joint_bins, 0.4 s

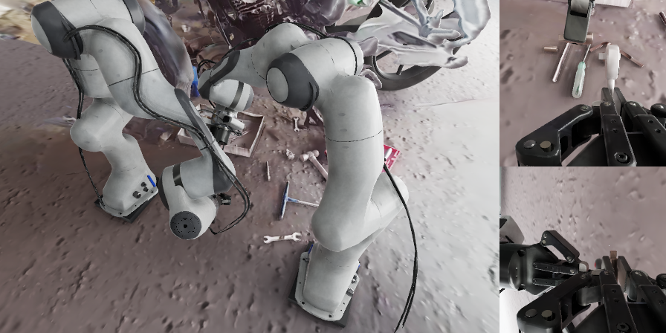R joints 59 27 1 -112 41 94 112, 78 95 152, -83 -12 -55, 52 23 -83, 12. L joints -78 9 -30 -143 41 108 21, 31 39 121, 70 25 -66, 34 -94 0, 7. Camera -437 -309 898, 61 29 -74, 43 -90 1

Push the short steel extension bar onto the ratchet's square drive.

129 124 129 120 129 132 126 1 128 128 128 128 128 128 128 0
